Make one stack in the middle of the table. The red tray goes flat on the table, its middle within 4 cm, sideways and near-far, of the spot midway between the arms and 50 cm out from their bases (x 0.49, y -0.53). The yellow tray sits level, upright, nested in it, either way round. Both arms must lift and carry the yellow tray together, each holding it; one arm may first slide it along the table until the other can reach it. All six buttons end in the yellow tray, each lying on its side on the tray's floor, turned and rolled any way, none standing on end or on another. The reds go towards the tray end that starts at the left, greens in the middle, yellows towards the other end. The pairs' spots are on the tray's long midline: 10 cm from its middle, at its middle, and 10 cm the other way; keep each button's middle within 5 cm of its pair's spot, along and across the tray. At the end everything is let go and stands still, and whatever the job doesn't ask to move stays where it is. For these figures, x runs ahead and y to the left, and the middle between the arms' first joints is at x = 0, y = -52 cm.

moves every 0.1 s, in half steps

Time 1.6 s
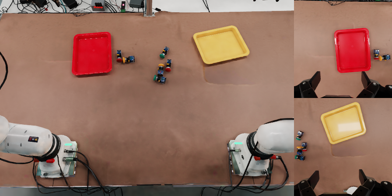C569 R616636404502600494600498494087e628591294 L381656427503600509600497500088e369592301

R496516504500500500468 L512516500500500500468
R492534508500498500468 L524532500500500500468
R480576518502494498469 L556572501498498500469
R468610526504492496485 L584604505498496500485
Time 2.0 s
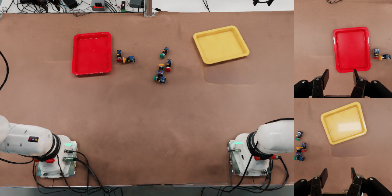C569 R615641406502600494600498494055e628591294 L384662426503600507600497500056e370593302

R458644531504488494500 L608634507496496502500
R456664531504484492500 L620650507496494502500
R458672533506482488500 L620654507496494504500
R460672532506482488500 L616654507496494506500
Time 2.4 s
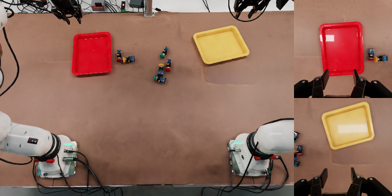C569 R607665411505600496600495501055e627592297 L402684426503600504600497502056e374595308

R462670534506480488500 L610650509496494506500
R462666534506480488500 L610648511496494506500
R460664538508480488500 L610648513498494506500
R458664539508480488500 L610648515498494506500
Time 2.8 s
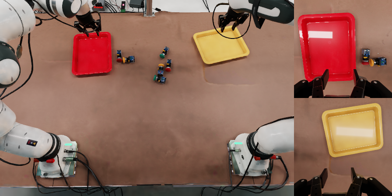C569 R601691416510600499599490511055e625595304 L420707425502600500600498504056e380601318

R457664541506482488500 L612648517498494506500
R457664541506484488500 L614646519498494506500
R455664543506486490500 L612640525500494506500
R455666545506488490500 L610636527502496504500
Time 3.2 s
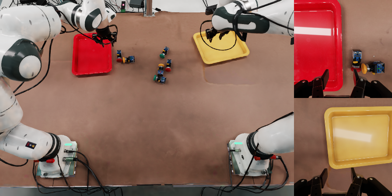C569 R595717421515599502597485520055e622601316 L436730424501600497600499507056e388611329

R457658545504492492500 L590606527
R459648545504496494500 L568580527
R467612544504498496500 L538540526
R475582544 L518512524504498504500
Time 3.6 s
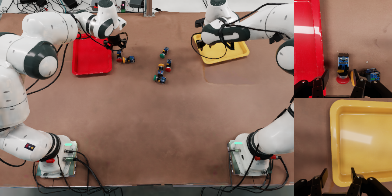C569 R590739424516599502596484524055e618610328 L446744425501600496600499507056e394620335

R484542536506502496500 L506494522504498504500
R492512530506502496500 L502488516504498504500
R496494524506502496500 L500490512504498504500
R498488518506502498500 L498494508
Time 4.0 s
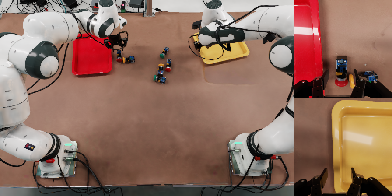C569 R588744426516599502596483524055e617614331 L447743427501600498600499507056e394621336

R500490516 L498496506
R500492512
R500494510
R498496506
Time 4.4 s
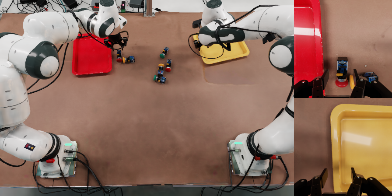C569 R588743428517598504596482523055e617614331 L447742428500600499600500508056e394621336

hold
hold
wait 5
R498520506
R494540514
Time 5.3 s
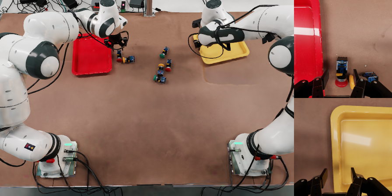C569 R588743428518598504596482523055e616615332 L447743428500600498600501508056e395621336

R494560514
R494576514
R496570508
R496558502
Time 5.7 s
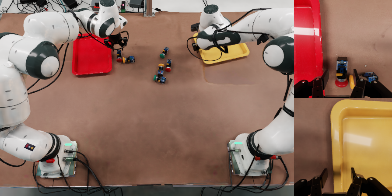C569 R588752429517598504596482523055e616619335 L447743428500600498600501508056e395621336

R498534502500500500486
R498514504500500498486
R498502506500500498460
R498500506500500500460
